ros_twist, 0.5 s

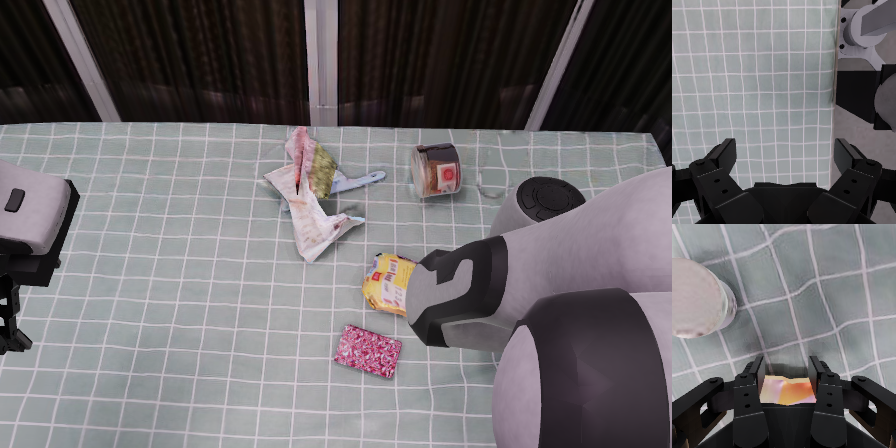R 438 -272 32, 2 0 -100, -97 24 -2, 40. L 318 245 290, -5 1 -100, -100 0 5, 85. Camera 84 -80 887, 50 3 -86, 7 -100 0

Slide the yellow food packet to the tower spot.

right_twist: {linear: {x: 0.023, y: 0.019, z: 0.000}, angular: {x: -0.01, y: 0.00, z: 0.14}}
right_gripper: {position: 0.040}
left_twist: {linear: {x: 0.000, y: 0.000, z: 0.000}, angular: {x: 0.00, y: 0.00, z: 0.00}}
left_gripper: {position: 0.085}
